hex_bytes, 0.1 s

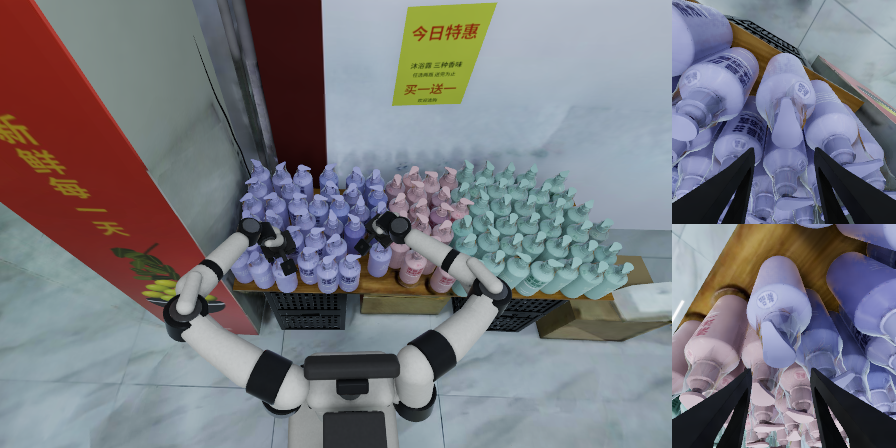R 164 1065 612, 16 97 16, -66 -1 75, 47. L -190 1061 545, -4 100 7, -89 0 -46, 48. Camera 1308, 0 85 53, 100 0 0

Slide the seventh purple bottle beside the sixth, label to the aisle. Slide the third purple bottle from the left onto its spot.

8087F881E7FF80F806753803801815800800800747
